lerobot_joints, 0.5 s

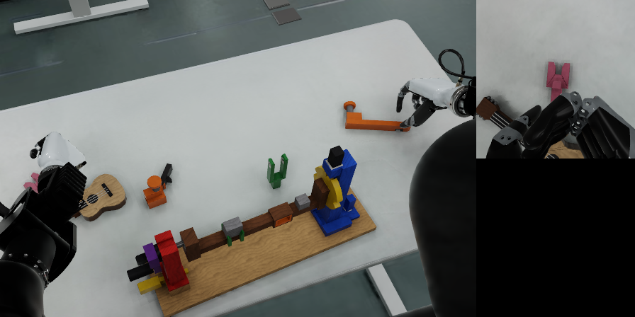R joints 69 -35 -24 41 -47 -4 4, 563 -332 39, 18 65 -74, 97 -23 4, 31, tips -46 121 179, -51 175 197, -52 124 145, -72 130 134, -91 136 124. L joints -65 23 7 -38 128 0 4, 587 374 41, 14 31 -94, 86 -52 -4, 35, tips 51 108 186, 55 179 196, 55 125 144, 76 130 135, 96 133 126. Camera -14 172 858, 56 -15 -82, -26 -97 0
{"right_j1.pos": 68.9, "right_j2.pos": -34.8, "right_j3.pos": -24.3, "right_j4.pos": 41.0, "right_j5.pos": -47.4, "right_j6.pos": -3.9, "right_j7.pos": 4.1, "right_grip.pos": 34, "right_thumb_x.pos": -46.3, "right_thumb_y.pos": 121.1, "right_thumb_z.pos": 179.2, "right_index_x.pos": -51.3, "right_index_y.pos": 174.7, "right_index_z.pos": 196.6, "right_middle_x.pos": -52.4, "right_middle_y.pos": 124.5, "right_middle_z.pos": 144.9, "right_ring_x.pos": -71.6, "right_ring_y.pos": 130.1, "right_ring_z.pos": 133.8, "right_little_x.pos": -90.9, "right_little_y.pos": 136.1, "right_little_z.pos": 123.7, "left_j1.pos": -65.0, "left_j2.pos": 23.0, "left_j3.pos": 7.5, "left_j4.pos": -38.0, "left_j5.pos": 128.3, "left_j6.pos": 0.5, "left_j7.pos": 3.7, "left_grip.pos": 38, "left_thumb_x.pos": 51.4, "left_thumb_y.pos": 108.0, "left_thumb_z.pos": 185.5, "left_index_x.pos": 54.7, "left_index_y.pos": 179.4, "left_index_z.pos": 196.4, "left_middle_x.pos": 55.1, "left_middle_y.pos": 125.0, "left_middle_z.pos": 144.0, "left_ring_x.pos": 75.9, "left_ring_y.pos": 129.7, "left_ring_z.pos": 135.3, "left_little_x.pos": 96.2, "left_little_y.pos": 133.3, "left_little_z.pos": 126.4}

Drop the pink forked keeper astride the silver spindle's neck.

{"right_j1.pos": 68.9, "right_j2.pos": -34.8, "right_j3.pos": -24.3, "right_j4.pos": 41.0, "right_j5.pos": -47.4, "right_j6.pos": -3.9, "right_j7.pos": 4.1, "right_grip.pos": 31, "right_thumb_x.pos": -46.4, "right_thumb_y.pos": 120.9, "right_thumb_z.pos": 179.3, "right_index_x.pos": -51.2, "right_index_y.pos": 174.9, "right_index_z.pos": 196.6, "right_middle_x.pos": -52.4, "right_middle_y.pos": 124.5, "right_middle_z.pos": 144.9, "right_ring_x.pos": -71.6, "right_ring_y.pos": 130.1, "right_ring_z.pos": 133.8, "right_little_x.pos": -90.9, "right_little_y.pos": 136.1, "right_little_z.pos": 123.7, "left_j1.pos": -63.5, "left_j2.pos": 20.8, "left_j3.pos": 7.5, "left_j4.pos": -34.0, "left_j5.pos": 128.3, "left_j6.pos": 2.4, "left_j7.pos": 2.9, "left_grip.pos": 34, "left_thumb_x.pos": 51.4, "left_thumb_y.pos": 108.1, "left_thumb_z.pos": 185.5, "left_index_x.pos": 54.7, "left_index_y.pos": 179.5, "left_index_z.pos": 196.4, "left_middle_x.pos": 55.0, "left_middle_y.pos": 125.0, "left_middle_z.pos": 144.0, "left_ring_x.pos": 75.9, "left_ring_y.pos": 129.7, "left_ring_z.pos": 135.3, "left_little_x.pos": 96.2, "left_little_y.pos": 133.3, "left_little_z.pos": 126.4}
